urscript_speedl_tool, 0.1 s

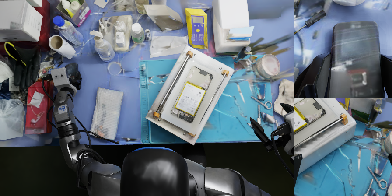R 257 593 22, -34 63 70, 91 3 42, 82. L -359 840 185, -12 65 75, 99 -1 17, 48. Camera 847, -8 99 11, 100 8 0

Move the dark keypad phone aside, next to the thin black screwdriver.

speedl(in_tool([0.000, 0.000, 0.000, 0.00, 0.00, 0.00]), a=5) # right
rq_move(0) # right
speedl(in_tool([-0.012, -0.008, -0.014, -0.02, 0.03, 0.02]), a=5) # left
rq_move(140) # left
